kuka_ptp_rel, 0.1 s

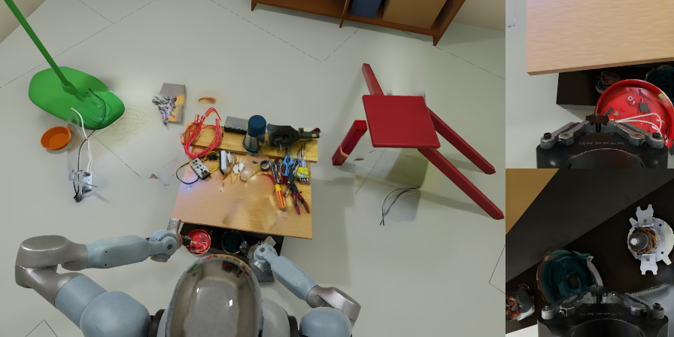R joints -43 69 -30 70 114 -3 32, 389 2 30, 32 38 -87, -56 -66 -50, 3. L joints -3 -30 81 -108 -105 13 -42, 378 239 195, 34 -6 -94, -19 -98 0, 2. Camera 2 -42 1514, 49 0 -87, 5 -100 2

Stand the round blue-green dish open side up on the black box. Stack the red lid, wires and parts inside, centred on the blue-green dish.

R: PTP_REL {A1 0.10, A2 0.21, A3 -0.04, A4 -0.52, A5 -0.02, A6 -0.12, A7 -0.25}
R: GRIP(0.0)
L: PTP_REL {A1 0.02, A2 -0.06, A3 0.00, A4 0.12, A5 0.00, A6 0.00, A7 0.06}
L: GRIP(0.0)
